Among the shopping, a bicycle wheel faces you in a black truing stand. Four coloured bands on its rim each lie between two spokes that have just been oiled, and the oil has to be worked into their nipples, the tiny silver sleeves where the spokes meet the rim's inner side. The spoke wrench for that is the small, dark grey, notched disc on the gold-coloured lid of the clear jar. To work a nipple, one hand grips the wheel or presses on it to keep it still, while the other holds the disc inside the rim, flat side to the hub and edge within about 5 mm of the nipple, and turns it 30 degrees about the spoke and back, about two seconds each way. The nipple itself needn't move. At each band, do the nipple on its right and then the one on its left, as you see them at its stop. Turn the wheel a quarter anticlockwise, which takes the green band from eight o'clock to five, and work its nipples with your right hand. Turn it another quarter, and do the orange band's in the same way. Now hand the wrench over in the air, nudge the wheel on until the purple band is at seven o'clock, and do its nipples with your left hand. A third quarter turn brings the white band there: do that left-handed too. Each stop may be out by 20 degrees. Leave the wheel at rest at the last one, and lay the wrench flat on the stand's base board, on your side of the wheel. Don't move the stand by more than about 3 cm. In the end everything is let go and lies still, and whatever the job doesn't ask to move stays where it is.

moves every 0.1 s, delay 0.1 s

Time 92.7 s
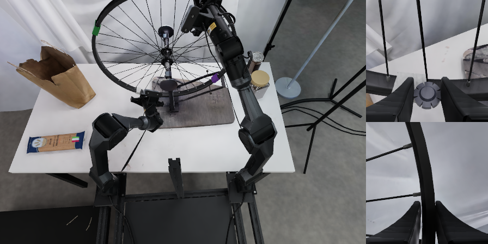C563 R508597412466488593542409504013 L447715406470528591585551512028

L498499499495509501490
L498499499495510501490
L498499499494510501490
L498499499494510501490
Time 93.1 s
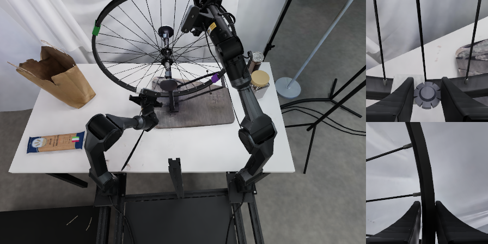C563 R508597412466488593542409504013 L447715406479533592586551501028

L498499499494510502490
L498499499494510502490
L498499499494510502490
L498499499495510501490
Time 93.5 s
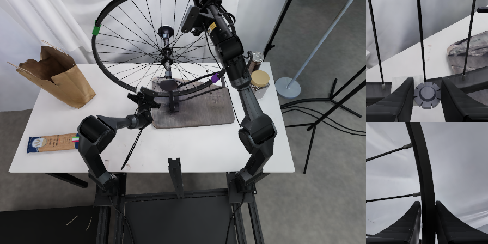C563 R508597412466488593542409504013 L447715406489539591586550488028

L497499499495510501490
L497499499495510501490
L497499499494509501490
L497499500494509501490
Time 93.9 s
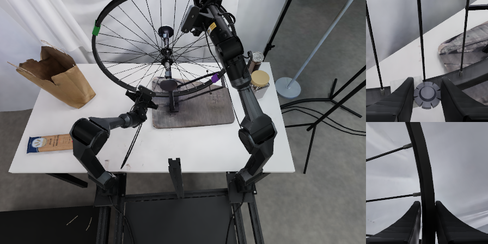C563 R508597412466488593542409504013 L447715406500545589584549475028

L497499500494509501490
L497499500495509501490
L497499500495509500490
L497499500495508500490
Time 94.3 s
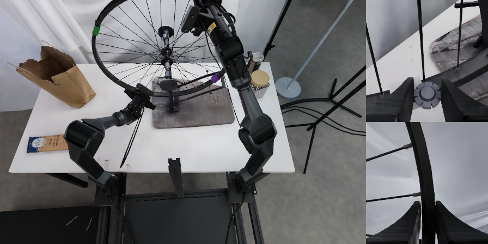C563 R508597412466488593542409504013 L447715406509550586579548463028

L497499500496506500490
L497499500497504500490
L498499500499500499490
L499499500501498499490
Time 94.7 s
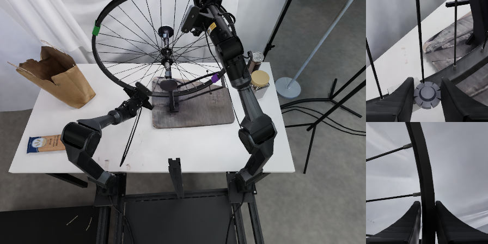C563 R508597412466488593542409504013 L447715405515554583577547456028

L499499500503495499490
L498498500504492499490
L498499500506490499490
L498499500506489500490
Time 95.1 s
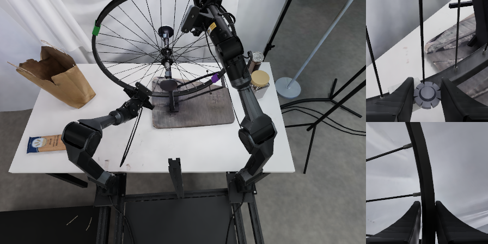C563 R508597412466488593542409504013 L447715406510551585580547462028

L498499500506489500490
L498499500506489501490
L498499500507489501490
L497499500507489501490
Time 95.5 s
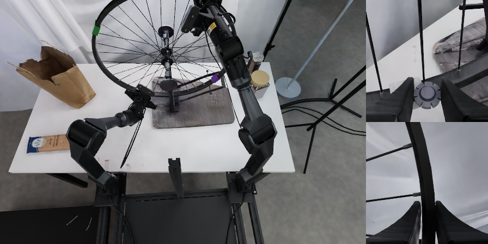C563 R508597412466488593542409504013 L447715406501545589583549474028

L497499500507489500490
L498499500506489500490
L498498500506488499490
L498498500506488499490
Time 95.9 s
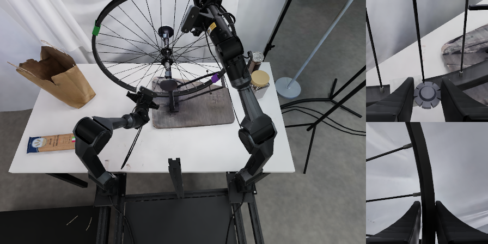C563 R508597412466488593542409504013 L447715406491540591585552486028

L498498500507488499490
L498498500507489499490
L498498499507489499490
L498498499507488499490
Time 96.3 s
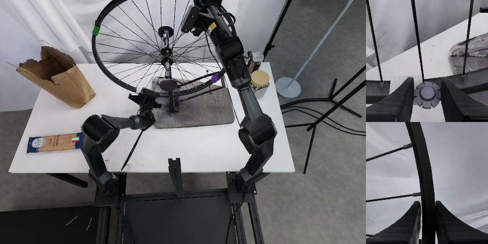C563 R508597412466488593542409504013 L448715406481534592586552499028

L498498499506489499490
L498497499506489500490
L497497499505491500490
L497498499504493500490
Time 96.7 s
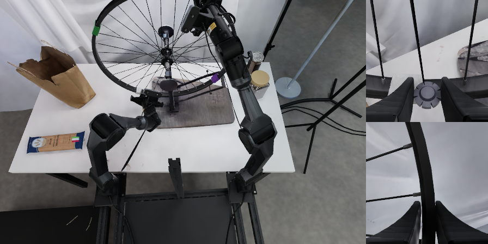C563 R508597412466488593542409504013 L448715407472528592585552510028

L493493494503495503490
L490488489502496506490
L483484490502496509490
L477481492501496511490
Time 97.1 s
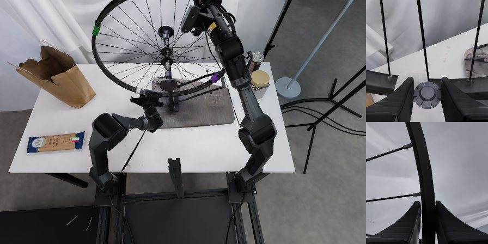C563 R508597412466488593542409504013 L446714405467525591582555514028

L479484497501497509490
L483489500501497507490
L485492502501497506490
L488492502501498506490
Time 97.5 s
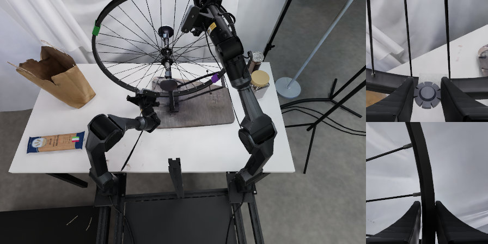C563 R508597412466488593542409504013 L441711405464523590578561516028

L489492502501499506490
L490492502501499505490
L492493501502499504490
L494494500502499503490
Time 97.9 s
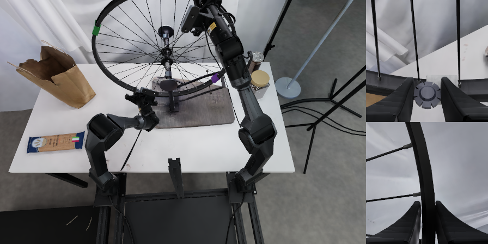C563 R508597412466488593542409504013 L440710406463522590575564516028

L495495499
L496496499
L496496498
L496496498
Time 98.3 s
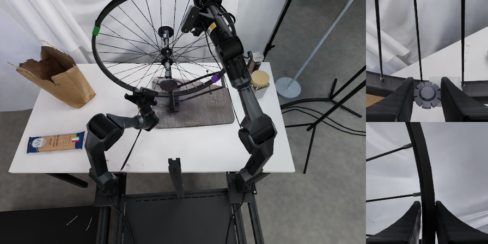C563 R508597412466488593542409504013 L439709406462521590575564516028

L497497499
L498497499
L498498499
hold
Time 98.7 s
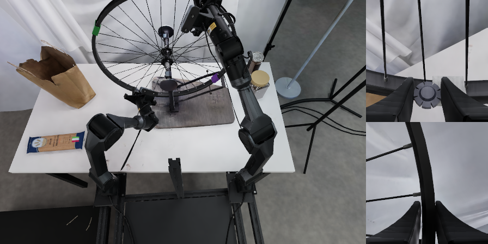C563 R508597412466488593542409504013 L438709406462520590574565517028

hold
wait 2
L500499500499502500490
L500499500498503500490
L500500500496505500490
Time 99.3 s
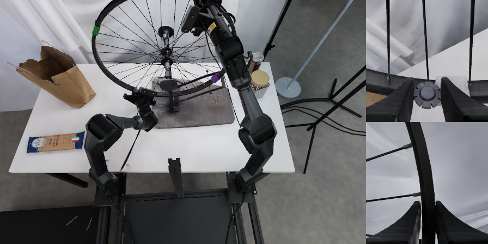C563 R508597412466488593542409504013 L437708406462519590574565517028

L501502501494507500490
L502504501492508500490
L503504501491509500490
L503504500491510499490
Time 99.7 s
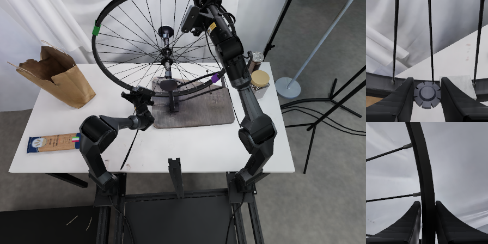C563 R508597412466488593542409504013 L437707406468525591574566508028

L503504500491510499490
L504504500491510499490
L504504500491510500490
L504504500491510500490
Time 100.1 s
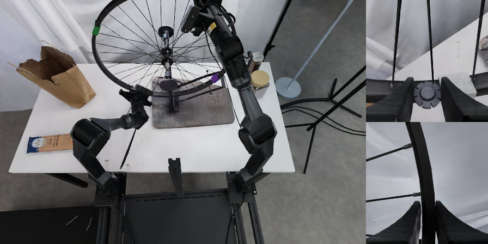C563 R508597412466488593542409504013 L436707406477533592575566495028

L504504500491510500490
L504504500491510499490
L504504499491510499490
L504504499491510499490
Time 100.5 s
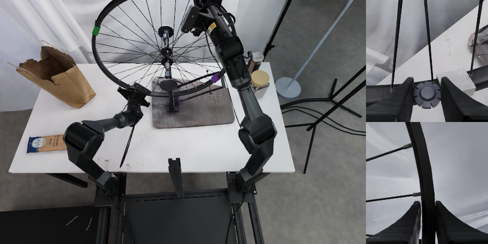C563 R508597412466488593542409504013 L436707406485540590574565483028

L504503499491510500490
L504502500491511499490
L505501500492510499490
L505501501492509498490
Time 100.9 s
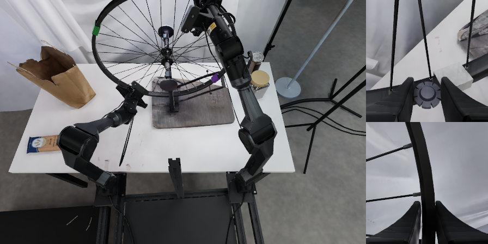C563 R508597412466488593542409504013 L436708405494548588570564469028

L505501501493508497490
L505500501494506497490
L504500501495505497490
L505500500498502497490
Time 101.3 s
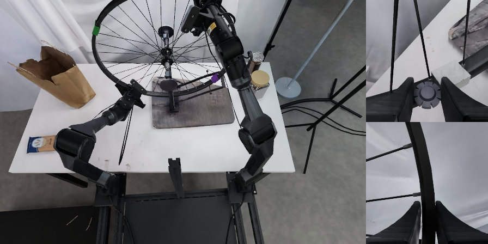C563 R508597412466488593542409504013 L436708405500553585567563460028

L507500500500499496490
L506501500502496496490
L505501500504495497490
L505502500506493498490
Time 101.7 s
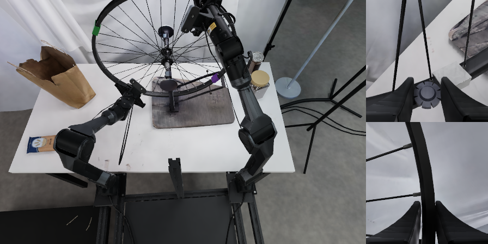C563 R508597412466488593542409504013 L436707405499551586570562464028

L505504500506493498490
L504505500506492498490
L504505500506492498490
L504505500506491499490
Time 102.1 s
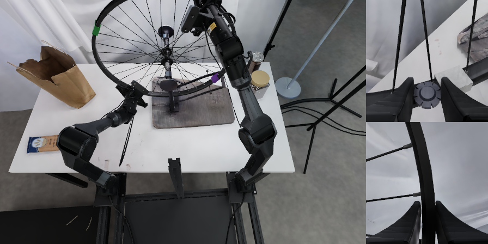C563 R508597412466488593542409504013 L437707405491544589573564476028

L503505500506491499490
L503505500506491499490
L502505499506491498490
L502506499506491497490
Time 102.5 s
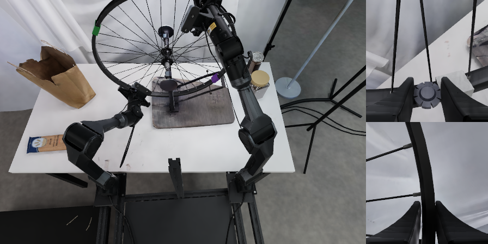C563 R508597412466488593542409504013 L437707406483536592573567487028

L501506499506491497490
L501506499506490497490
L501505499506490498490
L502504500507490498490
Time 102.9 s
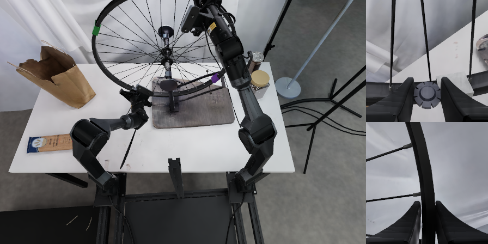C563 R508597412466488593542409504013 L437708405474529592574567499028

L502503501507490497490
L502502501507491497490
L502502500506492497490
L502503500505493498490
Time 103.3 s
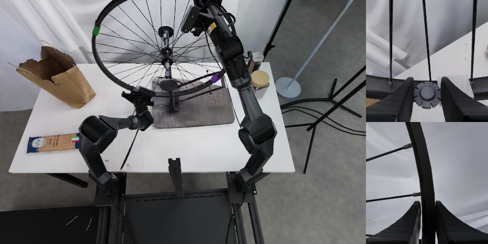C563 R508597412466488593542409504013 L437708406466522591573567511028

L502503500504494498490
L505502491502499498490
L508500482499502497490
R500500500500500500533 L514503475500510496490
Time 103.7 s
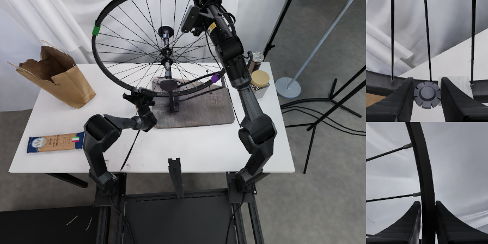C563 R508597412466488593542409504013 L438707404464519591573567514028

R500500500500500500533 L518505472502515495490
R499501499500500501521 L524512474502520493490
R496501499 L529516477502523492490
R496502499 L532521481499524489490
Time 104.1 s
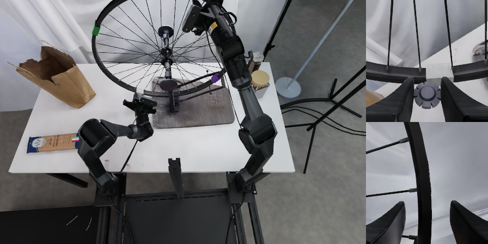C563 R510596413468488594541409502045 L444710395482519597577563502028

R496501498 L534525483497523488490
R497502490 L534528485494522486490
R498501480 L533531486492520485490
R502499471 L530536487489518484490
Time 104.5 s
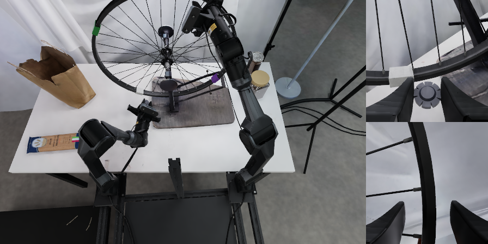C563 R509598411467489594542409504045 L455716389510521597583552480028

R505498467 L528538488487516484490
R509500463 L525539489485514484490
R511502462 L523538490484513485490
R509502473 L515528493487509489490
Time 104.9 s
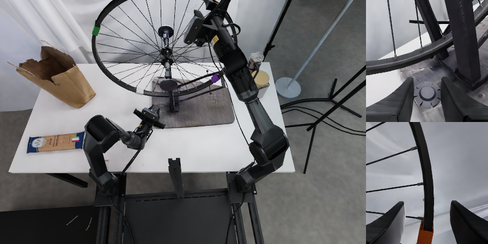C563 R511598398467488594542409503045 L463726386531529591585533460028

R509502476 L512526494488506491490
R507503478 L510526495488505492490
R507504479 L509526495488504492490
R506503482 L508521496490503493490
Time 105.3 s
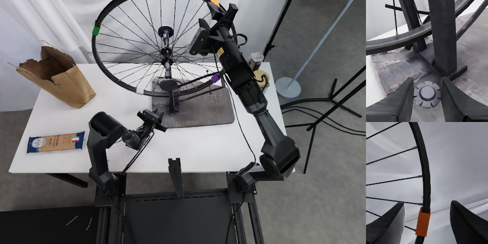C563 R514598390467487593542409502045 L467732384541535584585520451028

R504503490 L507519498491503493490
R503504497 L505517500492502494490
R502504501 L504515500492501495490
R501505502 L504513500493501495490
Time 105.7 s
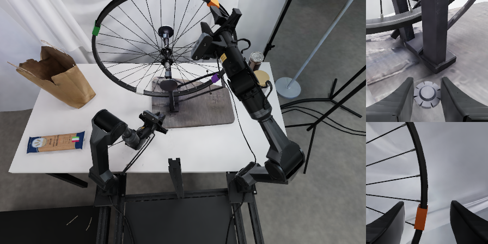C563 R515597387467486593543410502045 L468737383546538580584510447028

R501504501 L503514501493501496490
R501504501 L503515501493501496490
R501503501 L503514500493501496490
R500502500 L502511500495500497490
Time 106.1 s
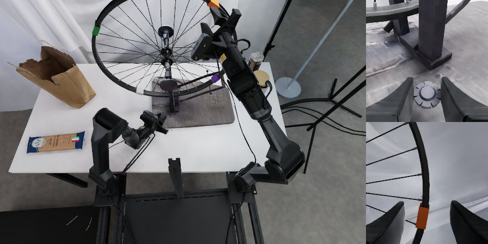C563 R515598388467487594542409502045 L469739383549540577583503445028

L501508501496499499490
L501506501
L500506501
L500505502
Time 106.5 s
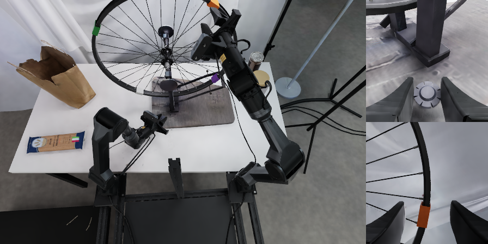C563 R515599388468487594542409502045 L469740383550541576583501445028

L499505502
L499505501
L499504501
L499502501
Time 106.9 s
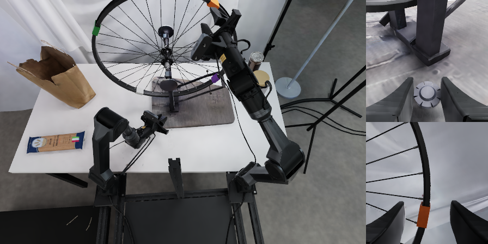C563 R515598388468487594542409502045 L470741383550542576583500445028

hold
hold
hold
L502505503
L504509506
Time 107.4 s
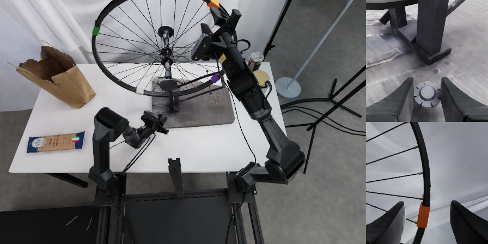C563 R515598388468487594542409502045 L470742383549543576584500445028

L505511507
L505509508
L504504506
L503500504
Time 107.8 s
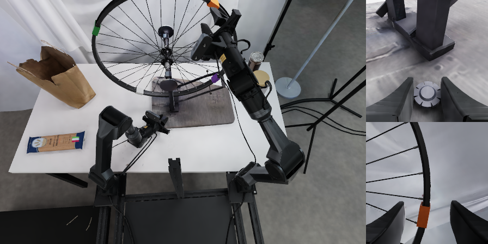C563 R515598388468487594542409502045 L471746385549543576584500445028

hold
hold
L500500500501500499523
L500500500501500499523
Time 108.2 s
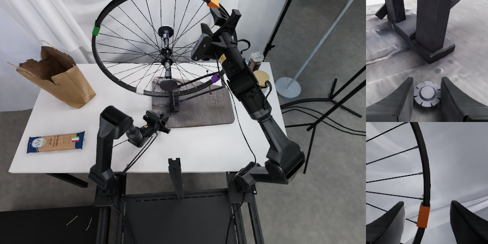C563 R515598388467487594542409502045 L471746386549543576584500446031

L500500500501500500518
hold
L500498500
hold
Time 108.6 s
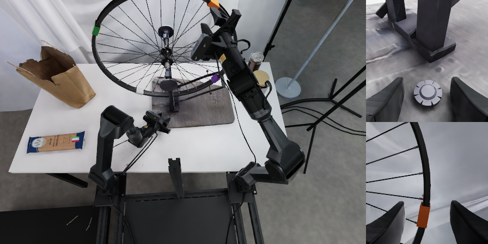C563 R515598388467487594542409502045 L471746386549543576584500446049

hold
L498492496
L495485492
L492477488
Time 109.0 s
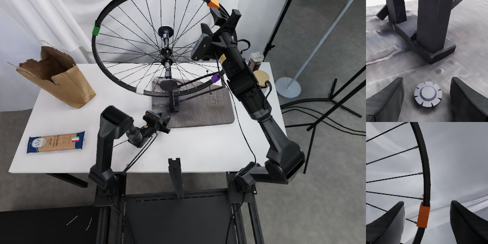C563 R515598388467487594542409502045 L471744385549541577584500446049

L491475485
L490471484
L489467484
L490465483
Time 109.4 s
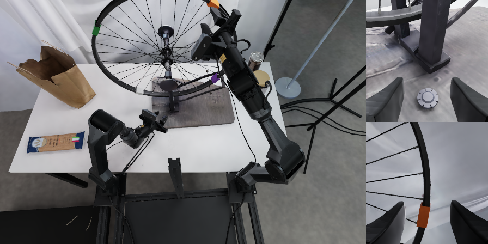C563 R515598388467487594542409502045 L468732382550540577584500446049

L490465483497501502500
L492479488497501502500
L495494492497501502500
L497503495498501502500
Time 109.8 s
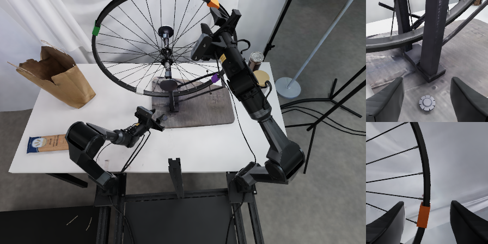C563 R515598388467487594542409502045 L466722378550540577584500446049

L499504495
L499503496
L499502497
L500501497
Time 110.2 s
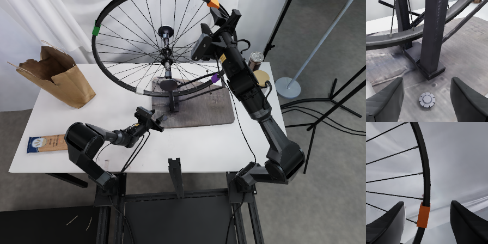C563 R515598388467487594542409502045 L466723378550541576584500446049

L500501498
hold
hold
hold
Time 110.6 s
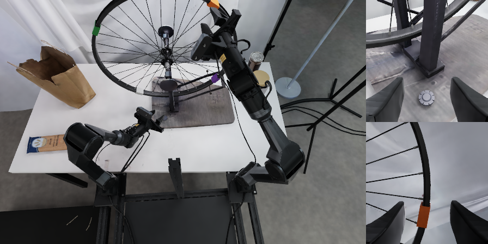C563 R515598388467487594542409502045 L466723377550542576584500445049

hold
hold
hold
hold
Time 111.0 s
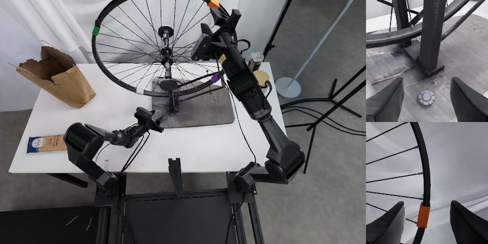C563 R515598388467487594542409502045 L466723377550542576584500445049

hold
hold
hold
hold
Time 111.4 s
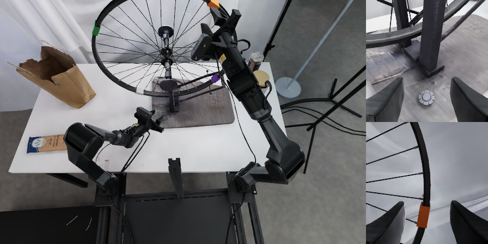C563 R515598388467487594542409502045 L466723377550542576584500445049

hold
hold
hold
hold
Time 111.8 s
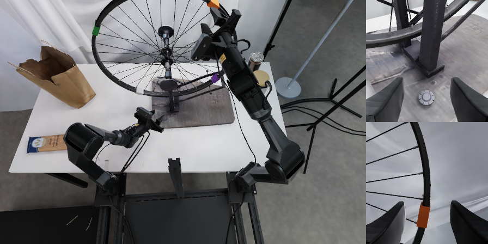C563 R515598388467487594542409502045 L466723377550542576584500445049

done
